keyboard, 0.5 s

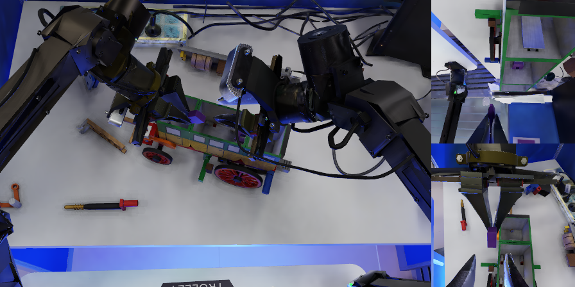R 46 570 291, -79 58 19, 24 1 97, 29. L -12 626 302, 66 73 -17, 24 1 97, 5. Camera 856, 5 92 38, 100 -6 0

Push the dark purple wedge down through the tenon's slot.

R> x1 L> w1 x5
